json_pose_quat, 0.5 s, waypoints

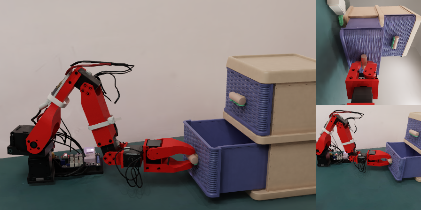R 200 -50 54, 97 -24 1, -1 -2 100, 11. Camera 69 -628 287, 15 95 -27, 99 -16 0
{"arm": {"position": [0.200, -0.050, 0.054], "rotation": [0.556, 0.559, 0.427, 0.443], "gripper": 0.011}}

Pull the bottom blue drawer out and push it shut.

{"arm": {"position": [0.187, -0.053, 0.053], "rotation": [0.558, 0.562, 0.424, 0.439], "gripper": 0.000}}
